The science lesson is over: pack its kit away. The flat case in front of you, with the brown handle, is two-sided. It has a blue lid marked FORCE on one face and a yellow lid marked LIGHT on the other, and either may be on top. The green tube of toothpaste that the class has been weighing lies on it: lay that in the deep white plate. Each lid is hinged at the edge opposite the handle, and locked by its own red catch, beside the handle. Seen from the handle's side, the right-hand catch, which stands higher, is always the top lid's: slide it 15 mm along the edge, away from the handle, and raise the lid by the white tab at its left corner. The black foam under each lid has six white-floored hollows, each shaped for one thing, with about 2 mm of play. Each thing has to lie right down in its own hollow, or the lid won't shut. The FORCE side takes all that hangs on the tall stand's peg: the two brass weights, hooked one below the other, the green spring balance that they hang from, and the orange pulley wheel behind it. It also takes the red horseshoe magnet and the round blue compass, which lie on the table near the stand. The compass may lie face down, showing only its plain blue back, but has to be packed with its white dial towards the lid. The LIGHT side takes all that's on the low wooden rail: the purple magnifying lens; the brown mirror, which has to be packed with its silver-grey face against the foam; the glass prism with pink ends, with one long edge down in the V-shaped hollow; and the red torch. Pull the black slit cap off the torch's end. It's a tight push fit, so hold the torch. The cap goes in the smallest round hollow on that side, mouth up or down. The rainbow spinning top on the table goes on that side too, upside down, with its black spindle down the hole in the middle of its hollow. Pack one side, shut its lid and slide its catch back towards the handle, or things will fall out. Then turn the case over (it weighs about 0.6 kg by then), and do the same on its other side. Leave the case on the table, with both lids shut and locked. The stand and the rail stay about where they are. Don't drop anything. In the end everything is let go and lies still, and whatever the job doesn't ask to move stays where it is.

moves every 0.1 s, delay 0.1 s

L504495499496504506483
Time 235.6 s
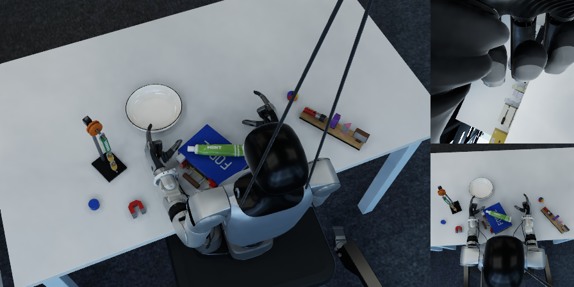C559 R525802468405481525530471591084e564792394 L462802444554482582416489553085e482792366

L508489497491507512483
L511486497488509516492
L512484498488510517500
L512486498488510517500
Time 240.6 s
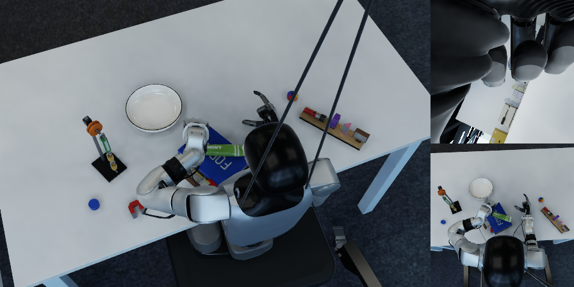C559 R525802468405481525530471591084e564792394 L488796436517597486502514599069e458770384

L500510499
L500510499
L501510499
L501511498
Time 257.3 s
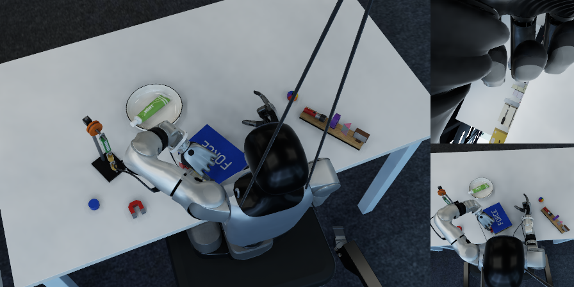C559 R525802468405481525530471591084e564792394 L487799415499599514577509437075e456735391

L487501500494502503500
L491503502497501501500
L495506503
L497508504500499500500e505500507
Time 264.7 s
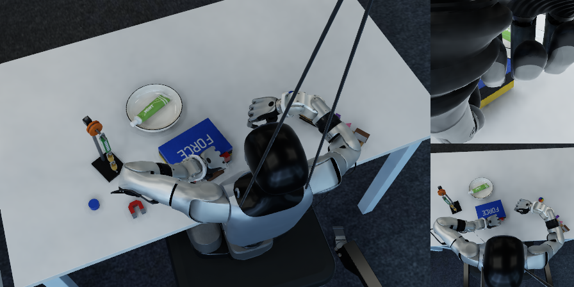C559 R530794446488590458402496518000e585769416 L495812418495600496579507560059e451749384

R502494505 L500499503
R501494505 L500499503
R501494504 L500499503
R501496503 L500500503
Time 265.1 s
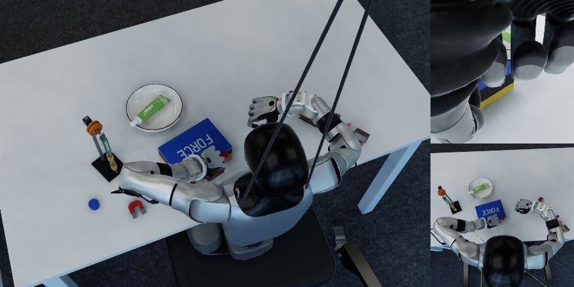C559 R530794446488590459402495518000e585769416 L495812418495600496579507561059e451749384

R501498502 L500500503
L500499503
L500500503
L500500503
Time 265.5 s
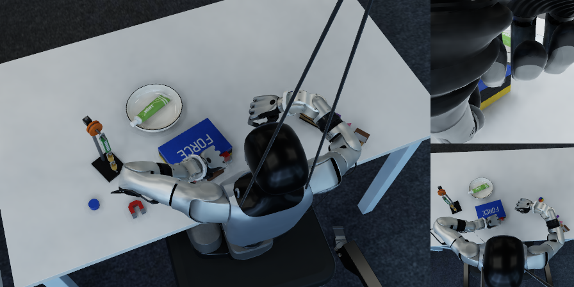C559 R530793447486590459402494519000e585769416 L495812418495600496579507561059e451748384

L500499503
L497499502
L494498501
L492498500
L491498500500497501490
L494498501
L496498502
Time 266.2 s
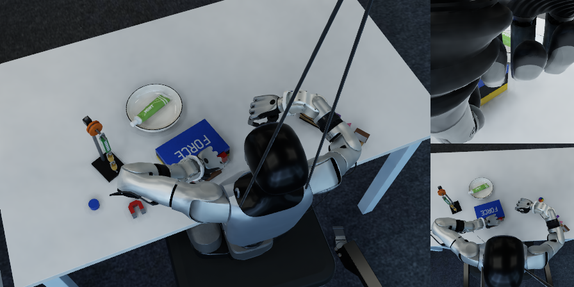C559 R531793447486590459402494519000e585769416 L493811417495600495579507561059e450748382

L498498503
L498498503
L498498503
L498498503
L498499503
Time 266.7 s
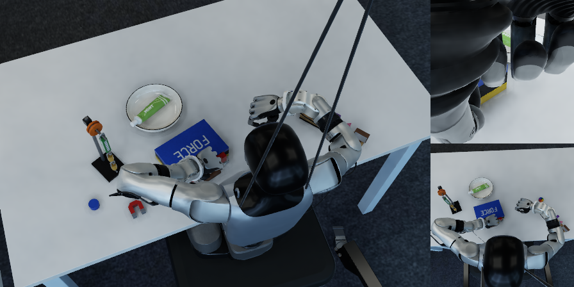C559 R531793447486590459402494519000e585769416 L493811417495600495578507562059e450747382

L499499503
L499499503
L500499502
hold
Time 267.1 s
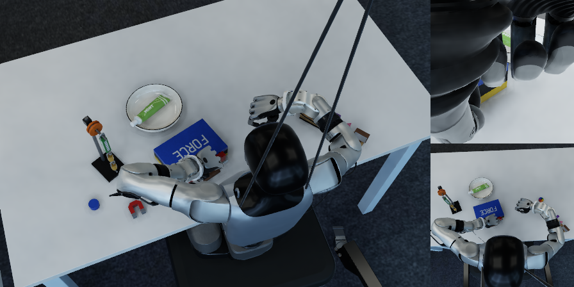C559 R531793447486590459402494519000e585769416 L493811418494600495577507563059e450747382

L500500500501500500514
L501500500500500500506
L499501500500500500521
L500501499499501499517
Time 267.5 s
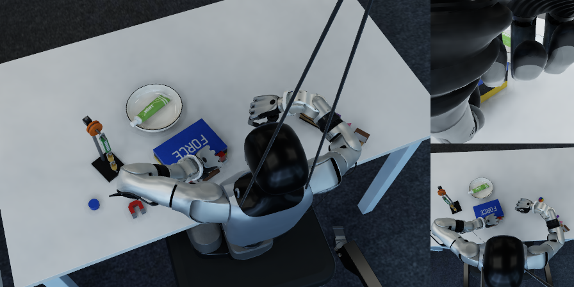C559 R531793447486590459402494519000e585769416 L492811418494600496576508564064e450747382

L501500499499502499510
L502500499
L503489499
L504478499
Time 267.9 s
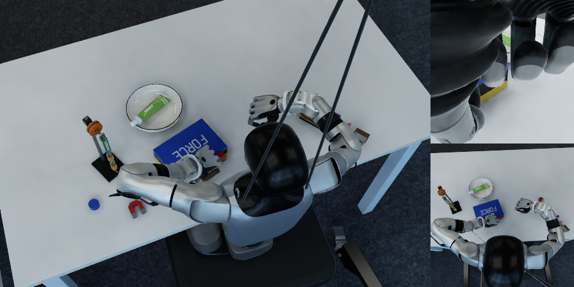C559 R531793447486590459402494519000e585769416 L491811419493600495576508564075e450746381

L506469498
L508469497499503498500
L507481496499502498500
L506492496498502498500
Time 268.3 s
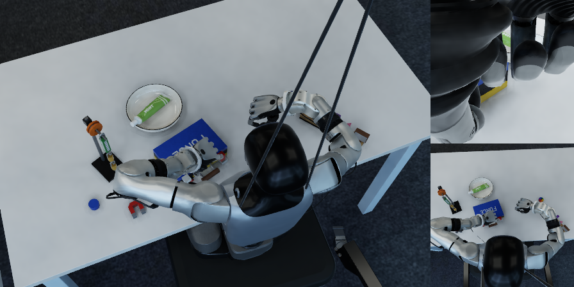C559 R531793447486590459402494519000e585769416 L491801420493600497576507565075e449741379

L506499496498502499500
L504500498
L503500498
L504500499
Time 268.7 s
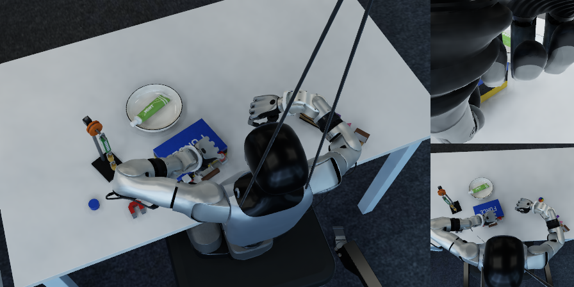C559 R531793447486590459402494519000e585769416 L491800419494600495576508564075e449740378

L503500499
L502500499
hold
hold
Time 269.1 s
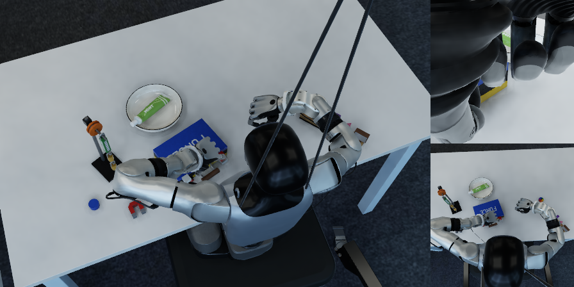C559 R531793447486590459402494519000e585769416 L492800419494600495577508563075e449741378

hold
Le497512491
Le495525483
L499497503e495533479
L499492509505501501500e499534480
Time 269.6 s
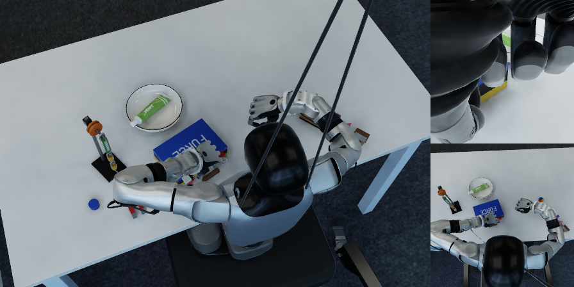C559 R531793447486590459402494519000e585769416 L493802416496600491577509563075e448746375

L497492508505501502500e502536481
L495494506504500503500e505538482
L492496504502499504500e508540482
L490500501500498503500e512542482
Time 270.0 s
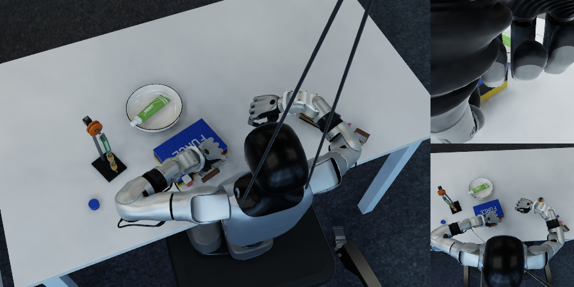C559 R531793447486590459402494519000e585769416 L495800418497600495579505561075e449758370

L490501500500497502500e516544483
L489502499500496502500e521543485
L491502499500496501500e525543488
L491503498499496501500e529541491
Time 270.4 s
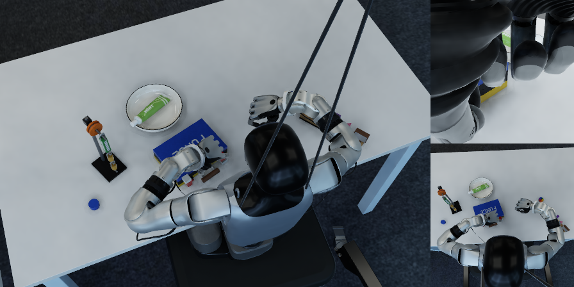C559 R531793447486590459402494519000e585769416 L494799419496600497579505561075e453769367

L493504497498497501500
L495504496498498500500
L497504496
L501503497
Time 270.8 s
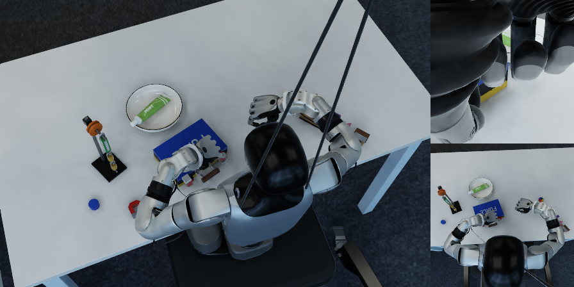C559 R531793447486590459402494519000e585769416 L492799419494600497578507562075e458777366

L501502498
L501501498
hold
hold
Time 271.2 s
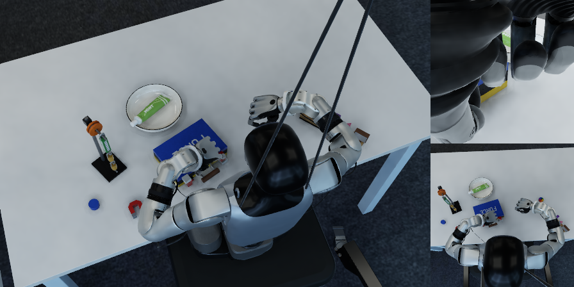C559 R531793447486590459402494519000e585769416 L492800419495600496577507563076e459778365

hold
hold
R487502493 L496499495503499504464
R474503485 L492499491506497508464
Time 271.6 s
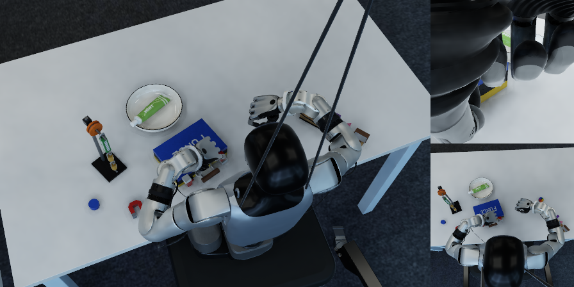C559 R530793447486590459402494519000e585770416 L492800419495600496577507563067e459779365

R464505479 L488497489509497511484
R476504486 L491496494508498508500
R476504486 L490495494508498508500
R473506483 L489496492509498509500
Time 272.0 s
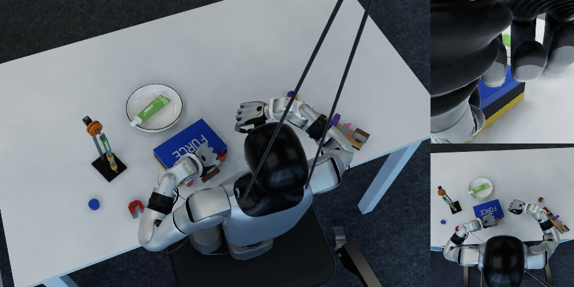C559 R520794441486590459402493519000e580774416 L489800415485599502574510566041e459779358

R464506478 L487496489510497512500
R476505485 L491496494508498509500
R479506487 L491497495508498508500
R480507488 L490499495507499507500
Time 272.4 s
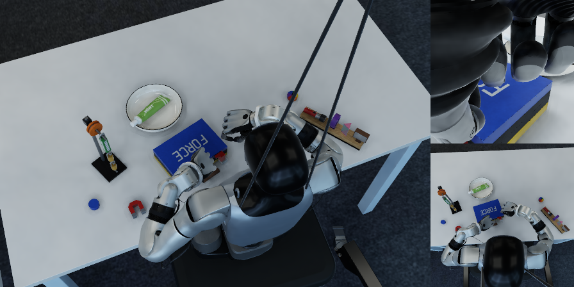C559 R511796436486590458402493520000e574778416 L486799412476596510571511569041e461778351

R477507486 L489500493506498508500
R482506489502500500500 L491499495506499508500
R488504492 L495499497504500505500
R493506495 L496503500503500503500e508505495
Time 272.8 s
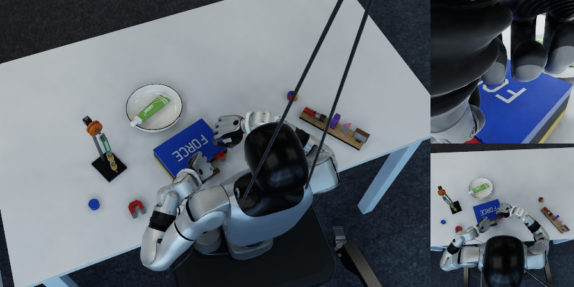C559 R504798432486590459402493520000e570780415 L482799409468593516569512572041e462778346

R495509496 L497506501e508506497
R495510495 L496509500
R496510496 L495509499
R496509495 L496509499500500501500
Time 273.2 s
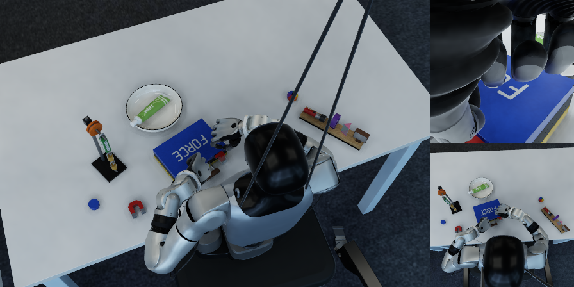C559 R503800432485590460402493521000e569781414 L481801410466592518569511572041e464779345

R496510496 L497509499
R496509495 L497509500
R497506496 L498506500
R498503496 L500504499
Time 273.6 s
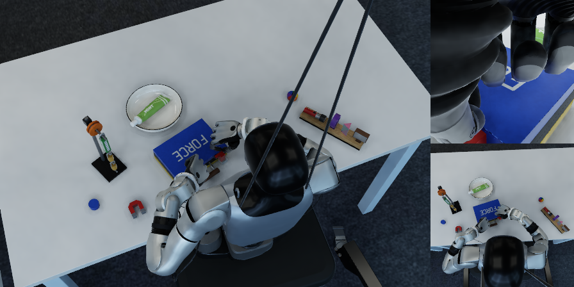C559 R503803432485590460402493521000e569782413 L479803410465592518568511572041e465779344

R498501496 L502502498
R497501496 L502502498
R497501496 L502502498
R498501496 L502502499
